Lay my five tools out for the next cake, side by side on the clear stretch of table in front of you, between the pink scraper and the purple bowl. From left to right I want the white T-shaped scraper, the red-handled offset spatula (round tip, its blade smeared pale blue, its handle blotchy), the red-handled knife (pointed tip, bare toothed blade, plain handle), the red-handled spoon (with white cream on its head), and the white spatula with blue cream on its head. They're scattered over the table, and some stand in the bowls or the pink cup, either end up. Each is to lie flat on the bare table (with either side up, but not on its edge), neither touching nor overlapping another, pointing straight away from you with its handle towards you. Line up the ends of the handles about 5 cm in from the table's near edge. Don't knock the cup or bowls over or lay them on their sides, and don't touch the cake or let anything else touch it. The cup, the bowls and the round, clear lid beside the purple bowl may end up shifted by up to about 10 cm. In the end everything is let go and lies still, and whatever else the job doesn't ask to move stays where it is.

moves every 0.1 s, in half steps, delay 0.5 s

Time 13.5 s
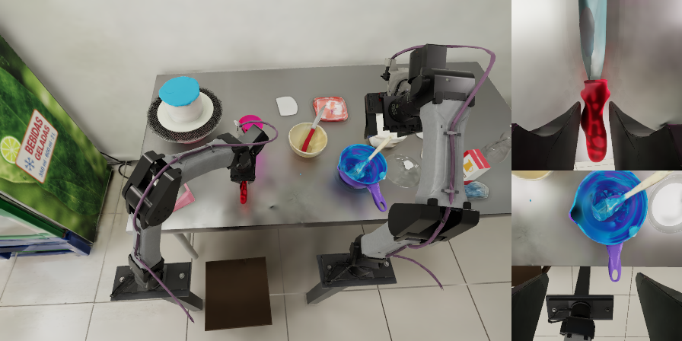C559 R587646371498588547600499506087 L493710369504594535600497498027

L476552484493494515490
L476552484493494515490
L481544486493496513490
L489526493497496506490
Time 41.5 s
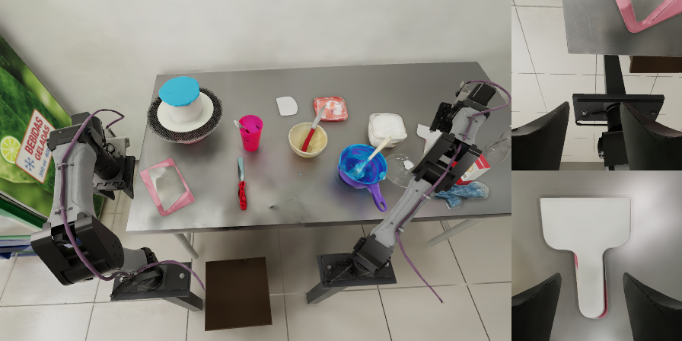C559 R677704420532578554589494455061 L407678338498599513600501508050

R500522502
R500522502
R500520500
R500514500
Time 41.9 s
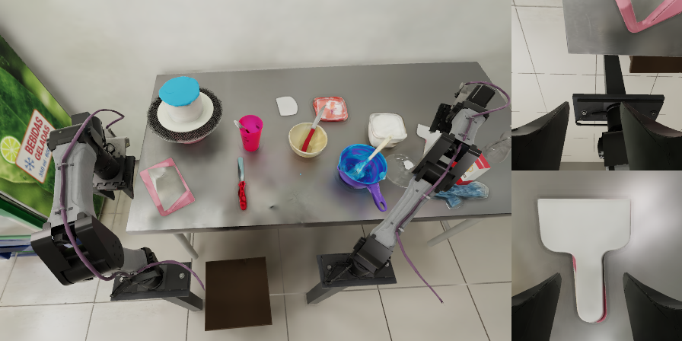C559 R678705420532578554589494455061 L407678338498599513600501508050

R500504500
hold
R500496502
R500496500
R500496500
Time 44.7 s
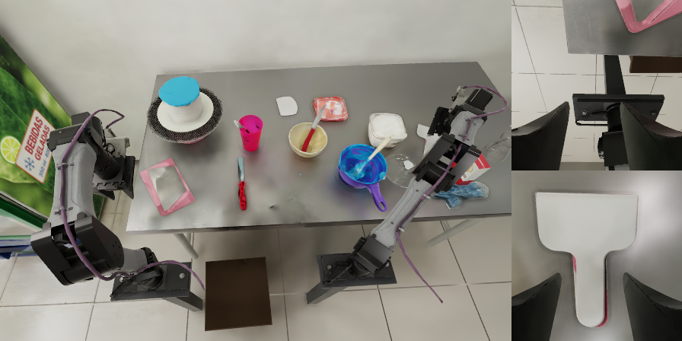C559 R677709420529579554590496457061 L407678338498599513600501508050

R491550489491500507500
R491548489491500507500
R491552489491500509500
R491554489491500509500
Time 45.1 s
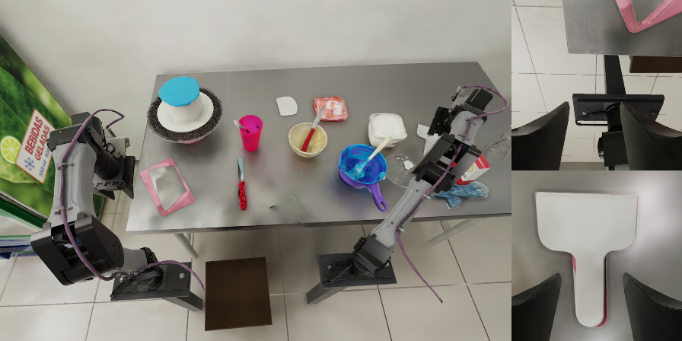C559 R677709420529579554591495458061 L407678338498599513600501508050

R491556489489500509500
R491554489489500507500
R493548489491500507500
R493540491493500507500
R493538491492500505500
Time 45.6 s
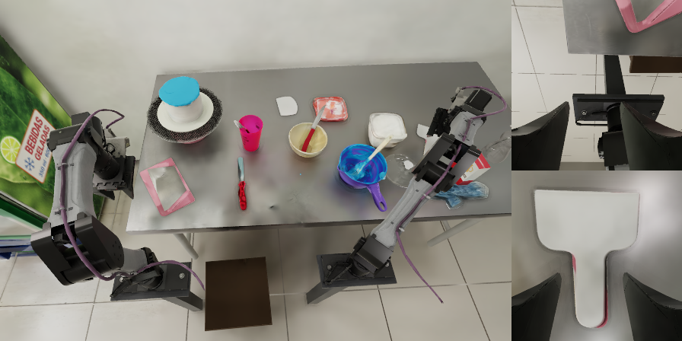C559 R677711420529580553591496458061 L407678338498599513600501508050

R493542491493500507500
R493544491493500507500
R493548491491500507500
R493544491493500507500
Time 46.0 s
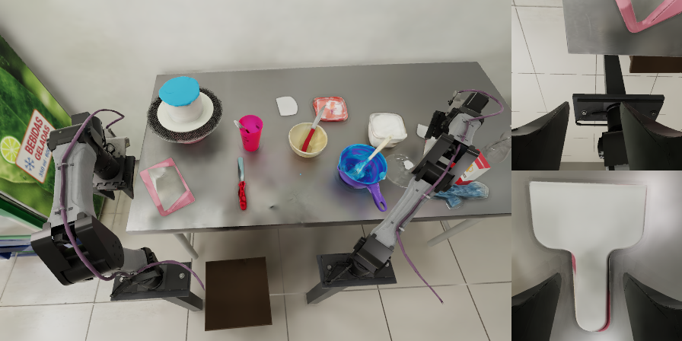C559 R677714419527581551591496458061 L407678338498599513600501508050

R493540491492500505500
R495532492494500505500
R495532492494500505500
R495532492494500505500
R495532492494500505500
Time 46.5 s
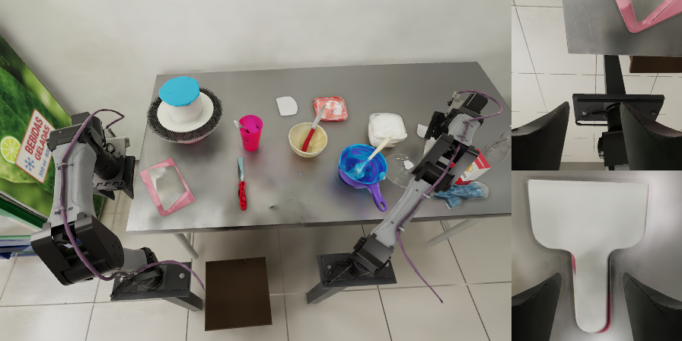C559 R676715419527582551591497458061 L407678338498599513600501508050

R495530492494500505500
R495524492494500505500
R495514494
R498504496
R498504496
R498504496
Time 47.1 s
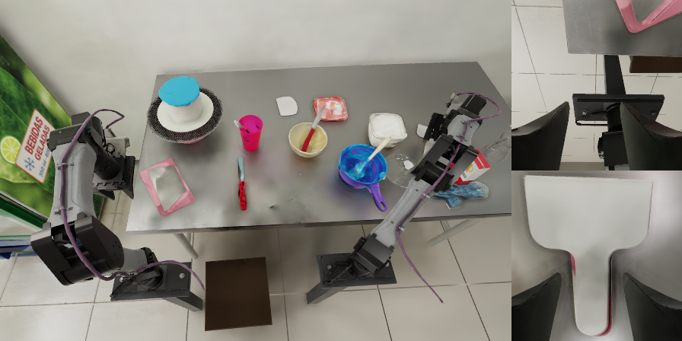C559 R676718418526583550591497458061 L407678338498599513600501508050

R498504496
hold
R500500498500496500474
R500498498500494500474
R499498494498492500485
R499498490496490498494
R495498486494486499494
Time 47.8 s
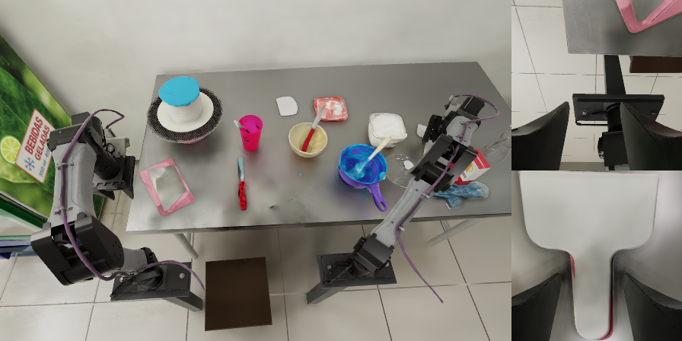C559 R676719418525583549591497458061 L407678338498599513600501508050

R490498483492482501494
R484498477488478503504
R480498478486474503500
R478498482488472503500
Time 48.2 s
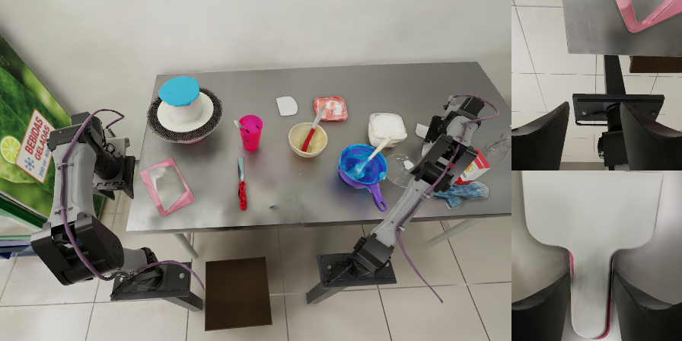C559 R675719418521584550592499462043 L407678338498599513600501508050

R479498488490472501500
R479498490490470501500
R477498492490470501500
R484496504496478498500
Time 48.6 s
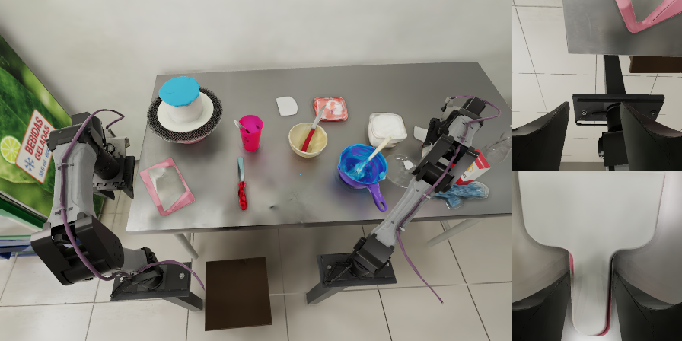C559 R671719412514589543596499471043 L407678338498599513600501508050

R486498505496480498500
R486498503496482498500
R486498503494482499500
R484498506494482499500
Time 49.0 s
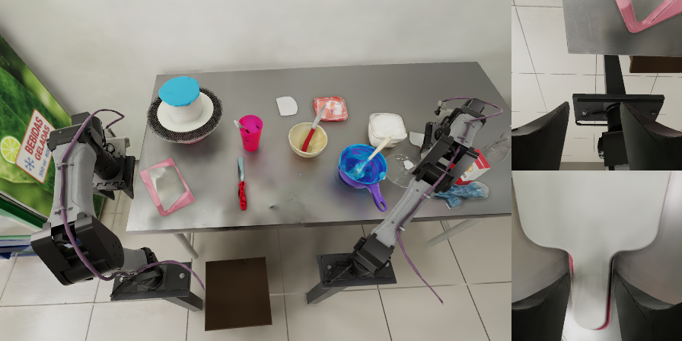C559 R668719408507593537598500482043 L407678338498599513600501508050

R485500508496482496500
R485500512498486496500
R483502510496486496500
R481502508496486496500
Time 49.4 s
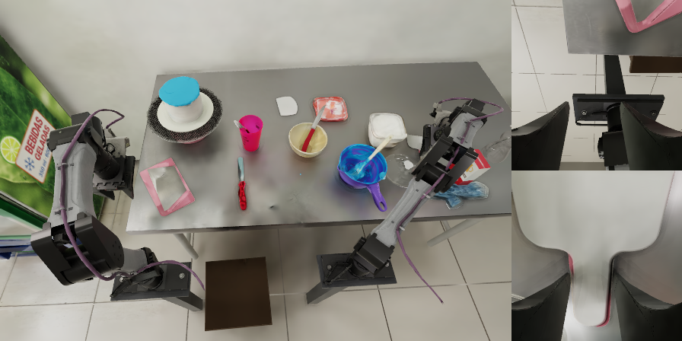C559 R666720405503595532600500490043 L407678338498599513600501508050

R483500512498488496500
R487500511498492496500
R487500511498492496500
R487500513500492496500
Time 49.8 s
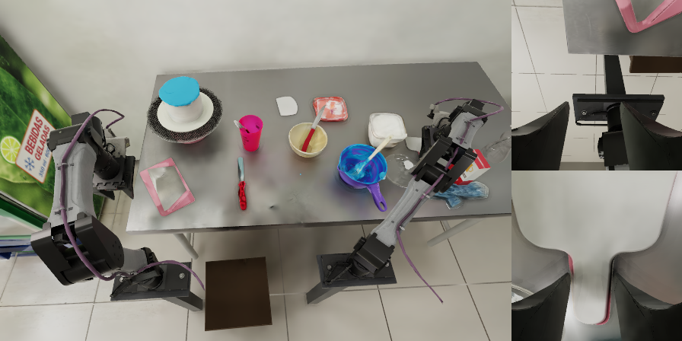C559 R665720404501596529600500496043 L407678338498599513600501508050

R489500515500494498500
R489500513
R489500515
R493500515
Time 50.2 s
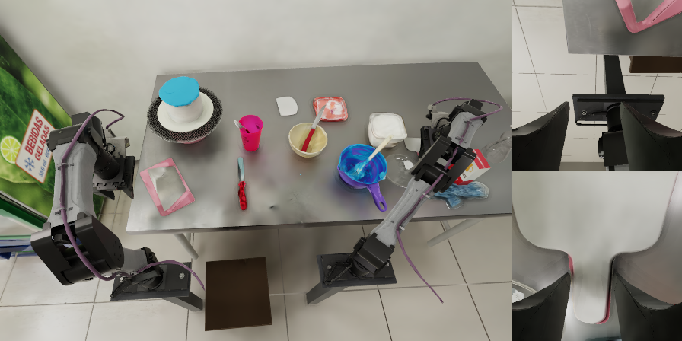C559 R665720403500596528600500498043 L407678338498599513600501508050

R493500513
R495500511
R497500508
R499500506
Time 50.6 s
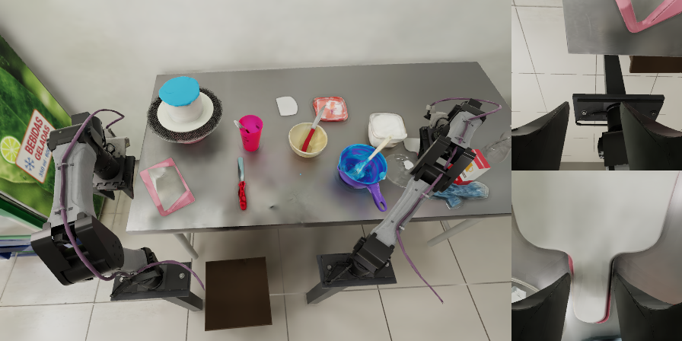C559 R664720403500596527600500500043 L407678338498599513600501508050

R499500506
R499500506
R499500506
R498500504
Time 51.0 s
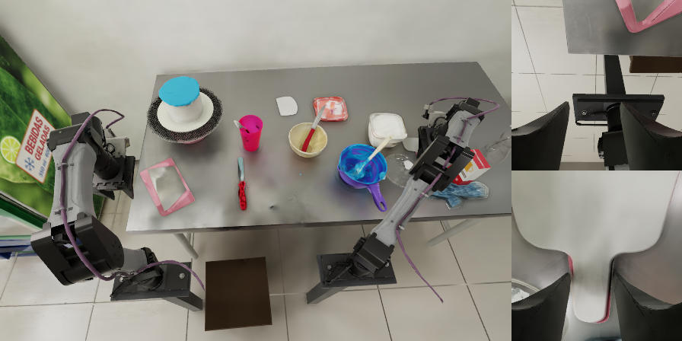C559 R663720404500596527600500501043 L407678338498599513600501508050

hold
hold
R500500502502500502514
R500500502500500502509
R500498502502500504505
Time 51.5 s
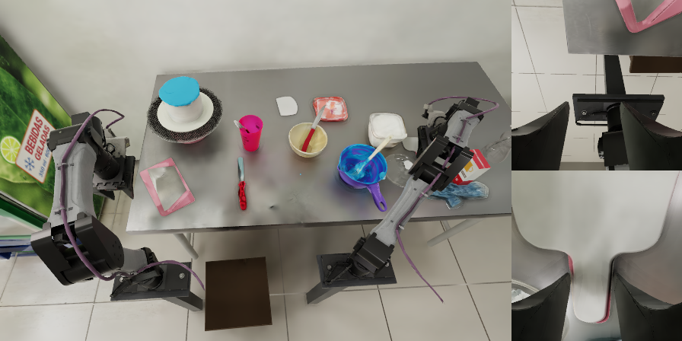C559 R663720404500596527600500501043 L407678338498599513600501508050

R504498498
R502498496
R502498496
R502498496
R502498496
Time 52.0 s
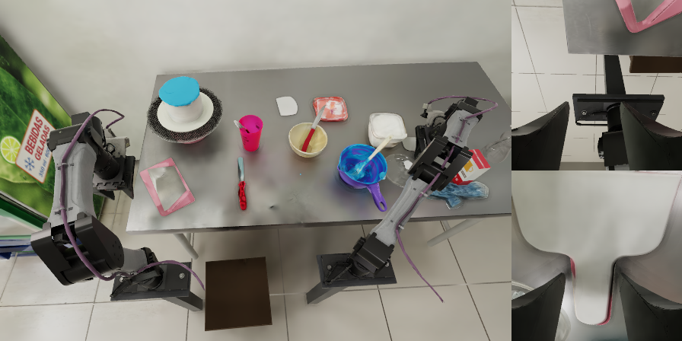C559 R663720405500596528600500502052 L407678338498599513600501508050

hold
hold
hold
hold
hold
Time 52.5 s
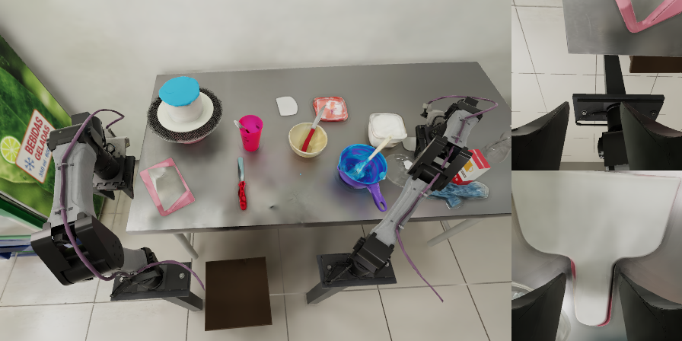C559 R663720406499596528600501502052 L407678338498599513600501508050

hold
R502502498
R502506498
R502508496
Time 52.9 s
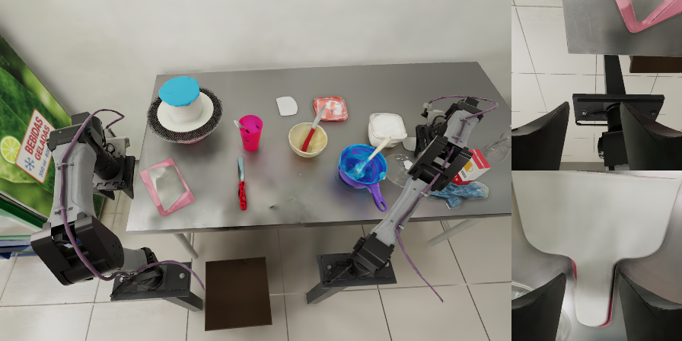C559 R663720406498596529600501502052 L407678338498599513600501508050

R500510496
R500510496
R500510496
R500510496
R500510496
R500510496
R500510496
R499510494
R499510494
R499510494
R497508494498502498500
R500508496
R499508494
R499508494
R499508494
R499508494
R499508494
R499508494
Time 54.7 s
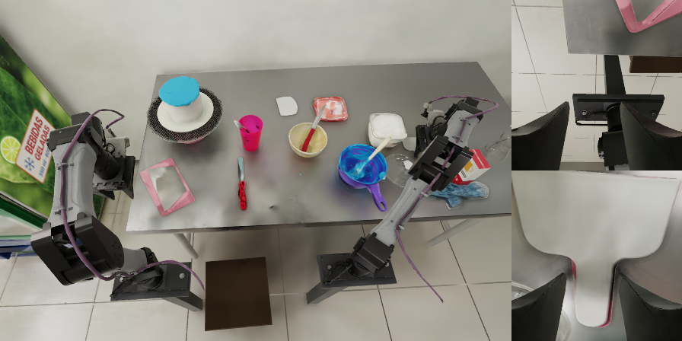C559 R663720406499596529600501502051 L407678338498599513600501508050

R499508494
R499502494496500496500
R498494496495500494500
R500494496495500494500
R501496494495502494500
R503498494495502494500
R503500492496502496500
R503500492495502494500
R501502494495502494500
R501502494496502496500
R503502492496502496500
R503502494495502494500
R501502494496502496500
R501502494496502496500
R501502494496502496500
R501502494496502496500
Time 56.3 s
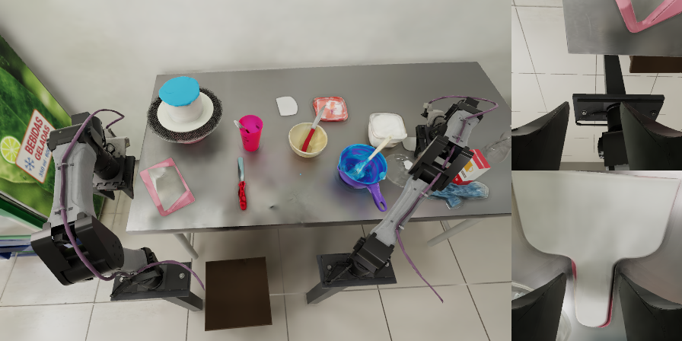C559 R663720406499596529600501502051 L407678338498599513600501508050

R501502494496502496500
R501502494496502496460
R501502494496502496460
R499502494496502496460
R501502492496502496460
R501502492496502496460
R501502492
R501502492
R501502492
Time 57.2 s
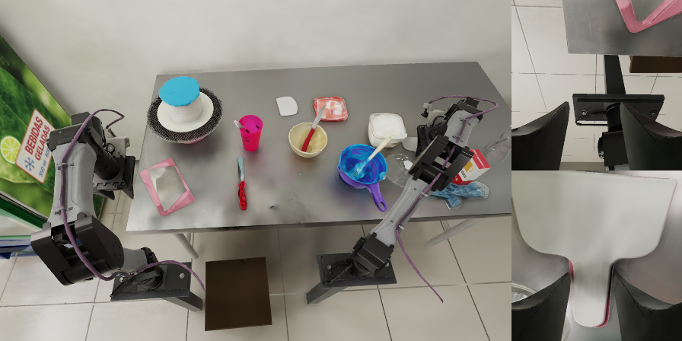C559 R663720406499596530600500502043 L407678338498599513600501508050

R501502492
R501502492
R501502492
R501502492
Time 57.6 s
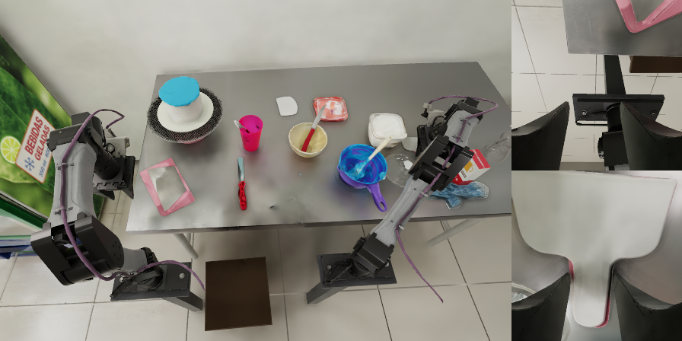C559 R663720406499596530600500502043 L407678338498599513600501508050

R501502492
R501496494
R503490494497502494490
R504486496499502494490
R504480496499502494490
R504476496499502494490
R504472498501502492490
R504470498501502492490
R504468498501502492490
R506468497501502494490
R506468497501502492490
R506468499501502492490
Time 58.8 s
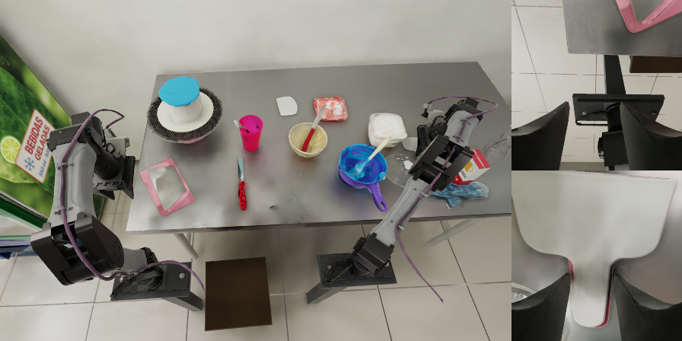C559 R663720406500595530600500502043 L407678338498599513600501508050

R504468498501502494490
R506468497501502492490
R506468497501502492490
R506468501501502494490
R507470505503500494490
R505472508504500496490
R505472510506500495490
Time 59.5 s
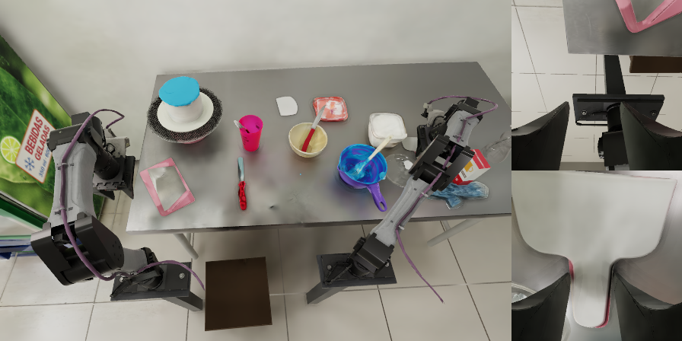C559 R663720405500595530600500502043 L407678338498599513600501508050

R505474512506500495490
R503478512506500497490
R501486510
R499496506
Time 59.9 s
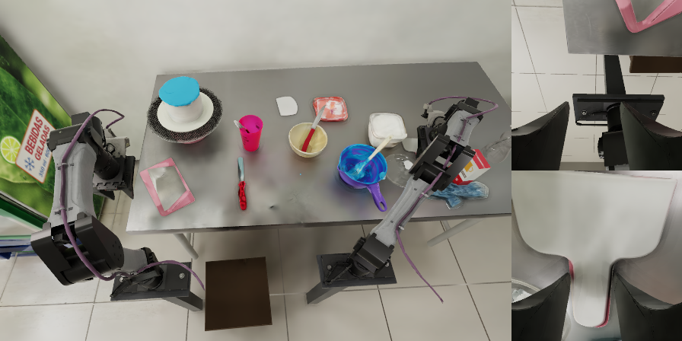C559 R663719404501596528600498501043 L407678338498599513600501508050

R496502502
R496504502
R494508501
R496508502
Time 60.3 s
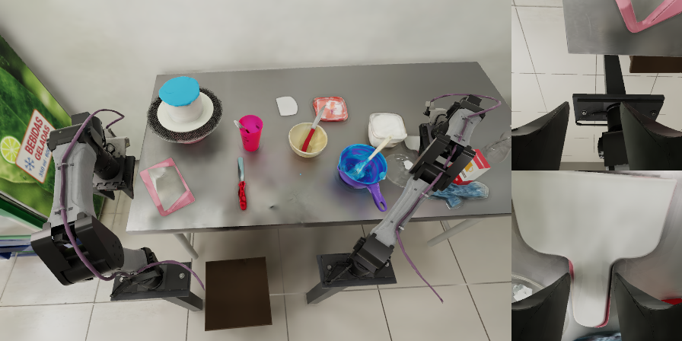C559 R664716405504595530600496501043 L407678338498599513600501508050

R496508500
R496508500
R496510500
R496508500
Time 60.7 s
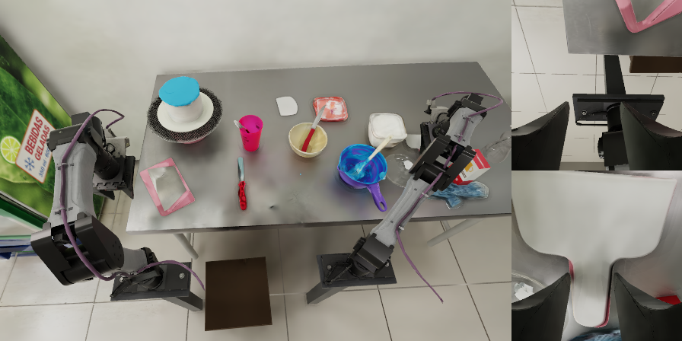C559 R664715405504595530600496500043 L407678338498599513600501508050

R496508500
R498508500
R498508500
R498508498
R500508498
R500508498
R500508498
R500508498
R500508498
R504492498502500498490
R508478497504500496490
R512456499507502493490
R516434500511502489490
R516402502517502484490
R518374504522502482490
R510352503526502479490
R500348500526504479490
R473354493522504482490
R448364487519504486490
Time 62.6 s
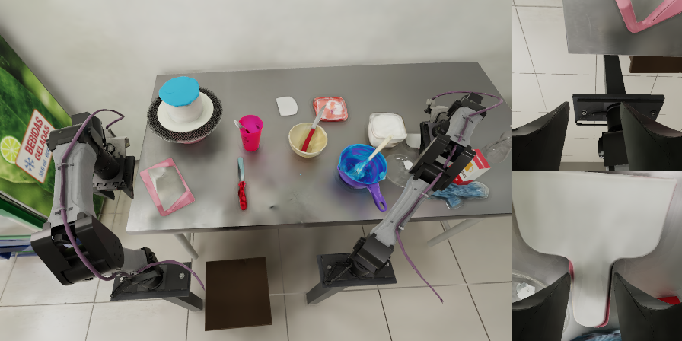C559 R664713406504595532600495501043 L407678338498599513600501508050

R418382486513504491490
R400394486509504493490
R404422481506504497490
R413444478504506498490
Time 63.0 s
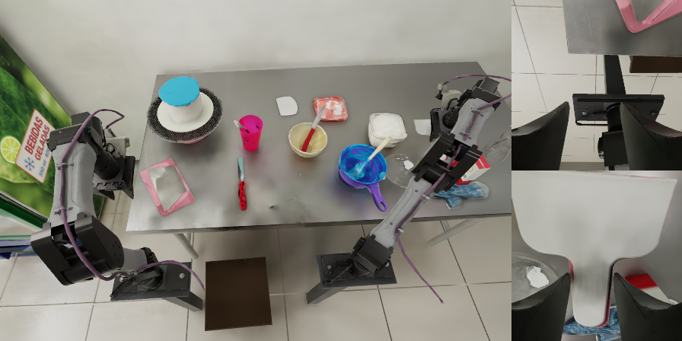C559 R665692407513589544599486499043 L407678338498599513600501508050

R423462473500506500490
R453474476500508498490
R453478476500506498490
R443480473498506498490
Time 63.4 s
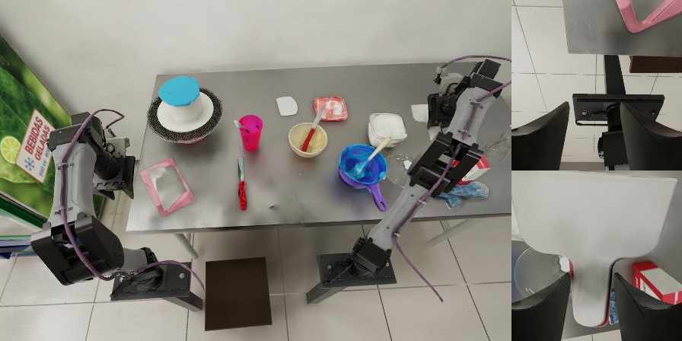C559 R646675407513586550599484500043 L407678338498599513600501508050

R427476473498506498490
R448474479
R449478473500506498490
R446488465498506500490
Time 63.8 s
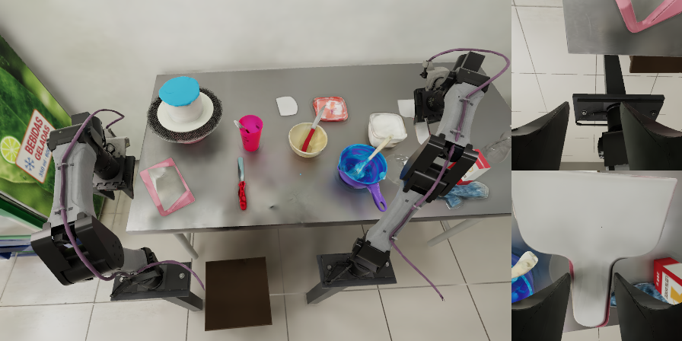C559 R637672405511586549599487500043 L407678338498599513600501508050

R428494463496504500490
R447490473
R451490473498506498490
R449496467496506498490
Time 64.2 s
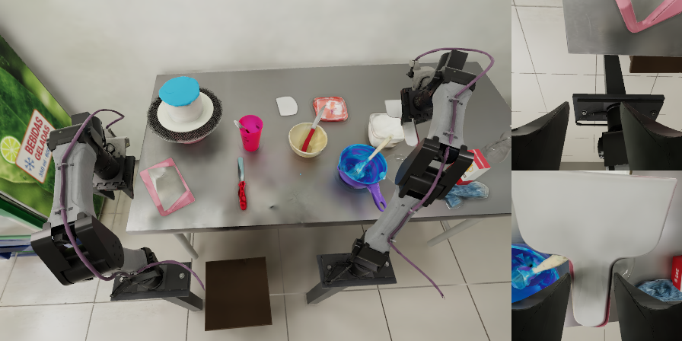C559 R625670404509587549599489501043 L407678338498599513600501508050

R432502460494506501490
R451496469496506498490
R453496466496506498490
R450500463496506498490
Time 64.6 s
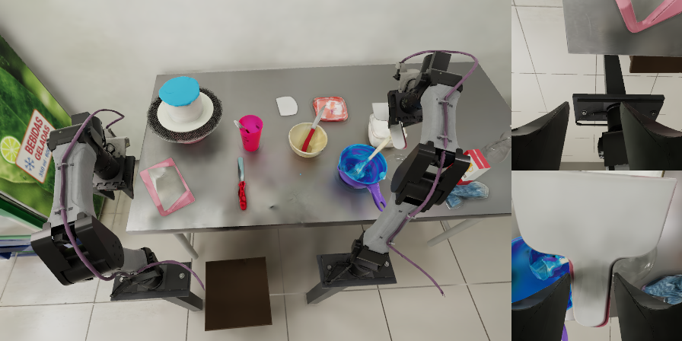C559 R614671401506588547600492503043 L407678338498599513600501508050

R433506456494504499490
R455500466496506498490
R455500468496508498490
R451504467496508496490
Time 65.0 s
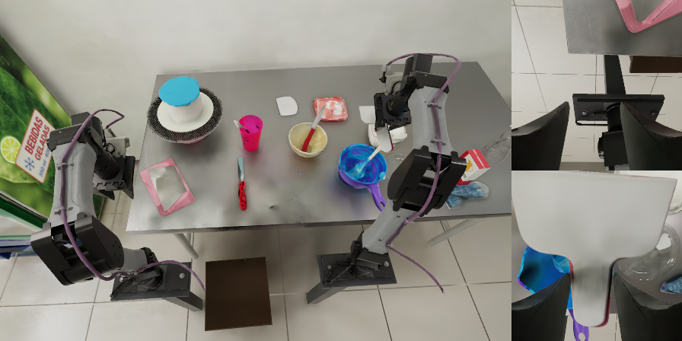C559 R603672398503589545600494504043 L407678338498599513600501508050

R432508462494506497490
R457502468496506496490
R461500468498508496490
R457502466498508496490
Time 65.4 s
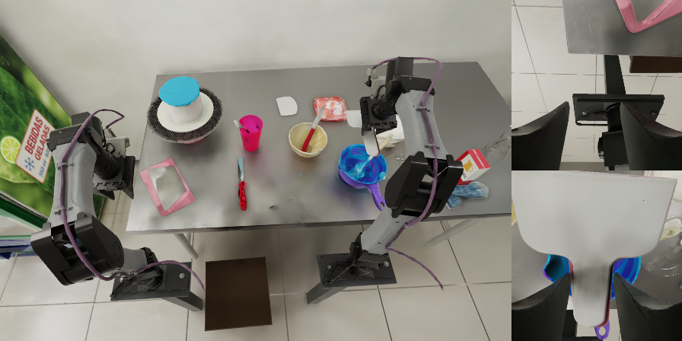C559 R592673394501591542600497506043 L407678338498599513600501508050

R436504460498504496490
R459502468498506496490
R462502465500508496490
R458502464500508496490
